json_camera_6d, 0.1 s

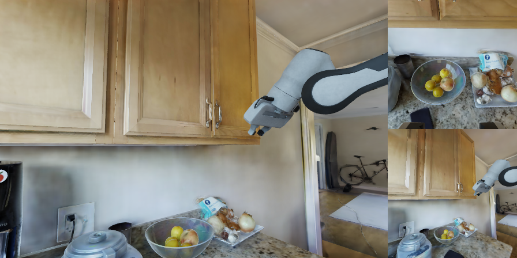R 215 11 651, -43 78 45, 77 6 63, 41. Camera 463, 0 -100 9
{"arm": {"position": [0.215, 0.011, 0.651], "rotation": [-0.470, -0.619, 0.629, 0.770, 0.060, 0.635], "gripper": 0.041}}

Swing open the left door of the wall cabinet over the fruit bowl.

{"arm": {"position": [0.155, -0.039, 0.674], "rotation": [-0.378, -0.750, 0.542, 0.780, 0.057, 0.623], "gripper": 0.041}}
